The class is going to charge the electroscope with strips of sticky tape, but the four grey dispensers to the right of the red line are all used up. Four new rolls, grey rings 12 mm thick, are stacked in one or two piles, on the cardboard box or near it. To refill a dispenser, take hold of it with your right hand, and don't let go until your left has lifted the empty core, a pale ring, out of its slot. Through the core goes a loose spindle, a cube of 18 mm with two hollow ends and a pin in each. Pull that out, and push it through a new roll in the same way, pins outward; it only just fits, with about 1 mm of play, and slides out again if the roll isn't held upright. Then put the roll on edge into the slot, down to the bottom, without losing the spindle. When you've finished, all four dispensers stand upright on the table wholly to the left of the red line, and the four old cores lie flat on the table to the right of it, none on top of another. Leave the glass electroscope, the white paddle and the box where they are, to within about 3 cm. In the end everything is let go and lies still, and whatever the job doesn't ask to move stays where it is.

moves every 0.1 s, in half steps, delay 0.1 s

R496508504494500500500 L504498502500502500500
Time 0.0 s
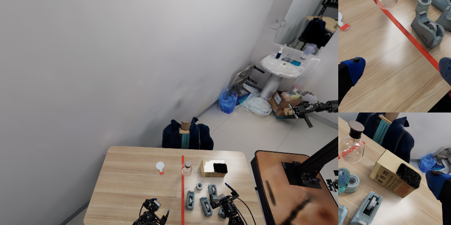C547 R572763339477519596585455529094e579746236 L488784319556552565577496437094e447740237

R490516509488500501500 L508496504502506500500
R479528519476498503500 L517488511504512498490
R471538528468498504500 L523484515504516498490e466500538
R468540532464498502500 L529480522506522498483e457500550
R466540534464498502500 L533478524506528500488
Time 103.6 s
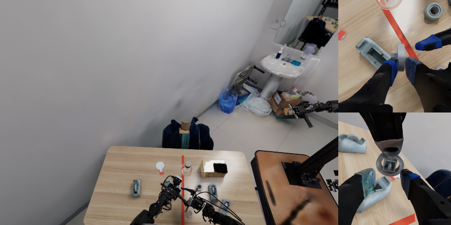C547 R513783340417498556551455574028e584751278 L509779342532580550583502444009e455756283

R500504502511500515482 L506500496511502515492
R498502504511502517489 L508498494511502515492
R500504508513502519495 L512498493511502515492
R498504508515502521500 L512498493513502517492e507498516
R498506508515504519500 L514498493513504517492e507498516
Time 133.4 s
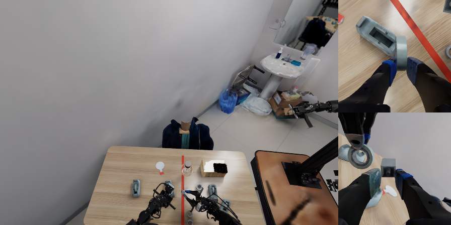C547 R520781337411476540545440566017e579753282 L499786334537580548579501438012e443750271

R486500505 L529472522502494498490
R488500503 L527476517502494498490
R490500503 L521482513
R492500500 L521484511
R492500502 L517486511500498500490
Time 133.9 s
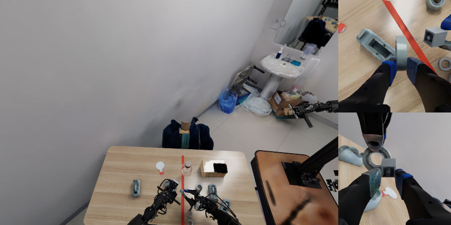C547 R518781338411476539545440566017e577753283 L505782338534580549581501442012e449754277

R492500500 L515488511500496500490
R490500503 L515486511
R492500502 L513490509500496500490
R494500500 L508494508
R496502500 L508496504
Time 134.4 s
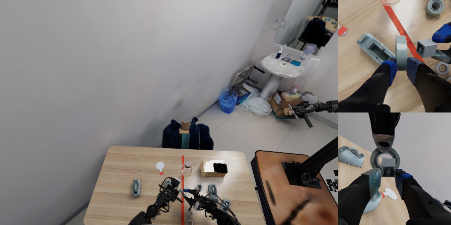C547 R517781338411475539545440566017e577753284 L507779340533580550583501444012e452755280

R496502500
R496500498
R496500500
hold
hold
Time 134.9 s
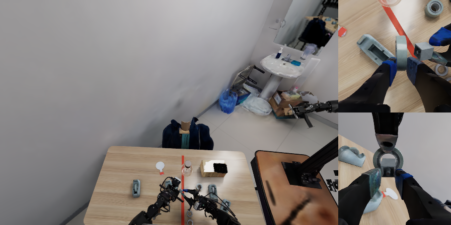C547 R517781338411476539545440566017e577753284 L508779340533580550583501444012e452755281

hold
hold
R488498503500502498490
R478498505
R482494503
R488496505
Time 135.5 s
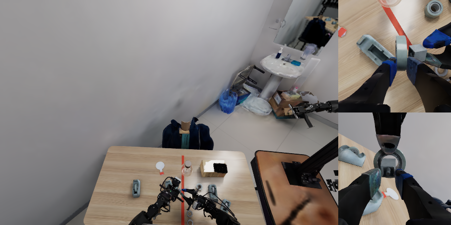C547 R515781339411477539545440566017e576753284 L508779340533580550583501444012e453756281

R490498507
R488498509
R488498509
R490500509500504498490 L504500496
R490502509498506496490 L504500496
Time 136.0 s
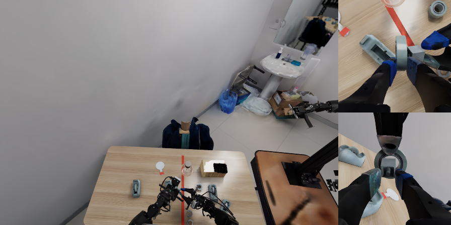C547 R513782340411478540544440566017e576754285 L507779341531580551584502445012e452756281

R492496504491512488490
R492496502487520481490 L504500496
R492490498485522477490 L508500494
R492488496483522477490 L508500494
R490486497491514488490 L508500494
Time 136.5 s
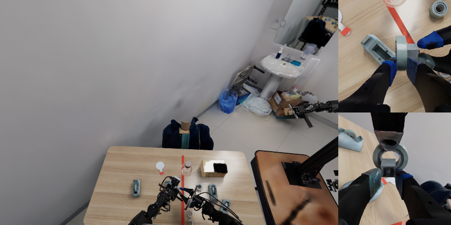C547 R512783342416497554544440567017e582752280 L506779341530580551584503446012e452755281

R490488497 L508500494
R488490499 L506500496
R488490499 L506500496
R488490499 L506500496
R488490499 L506500496
R488490499 L506500496
R490490499 L506500496
R488490499 L506500496
R488490499 L506500496
R488490499 L506500496
R488490499 L506500496
R488490499 L506500496
R488490499 L506500496
R490490499 L506500496
R492490496 L506500496
R496490494 L506500496
R502490492502496504490 L506500496
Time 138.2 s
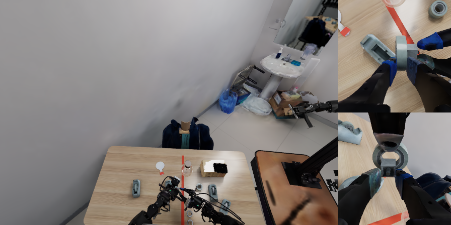C547 R512783341418503558545440566017e585750278 L507779341531580551584502445012e452755281

R505490490502496506490 L504500498
R505492490502498506490
R503492490507492512490 L496502502
R505492490513484519490 L494500504
R506496496515482521490 L492502506
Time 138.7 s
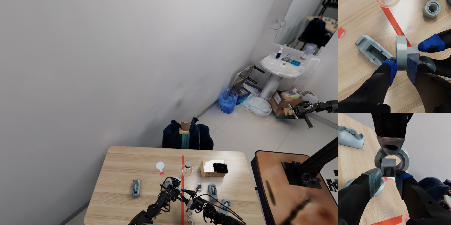C547 R514782339415496553544440566017e585750278 L509779339534580549582500443012e453756281

R506496500515480523490 L488500509
R504496502513484519490 L488500509
R500494502509490514490 L488500509
R500496504504496506490 L492502504
R502498506 L496500504
